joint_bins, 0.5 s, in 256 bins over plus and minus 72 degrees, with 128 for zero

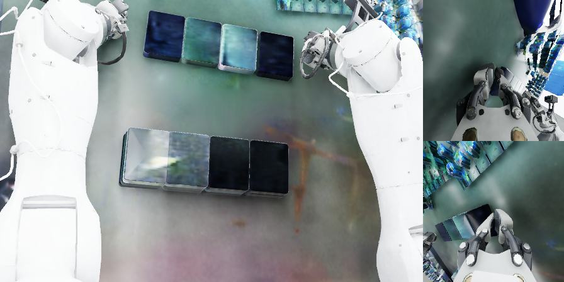R joints -52 -86 82 -70 -64 38 59, 592 -208 42, 53 5 -85, -48 -81 -35, 0. L joints 42 -88 -88 -42 36 18 -45, 644 166 34, 59 -38 -71, 42 -61 67, 0. Camera 151 201 860, 28 -22 -93, -6 -97 21

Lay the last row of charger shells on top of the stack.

128 125 131 130 124 125 127 0 127 128 128 130 128 127 129 0
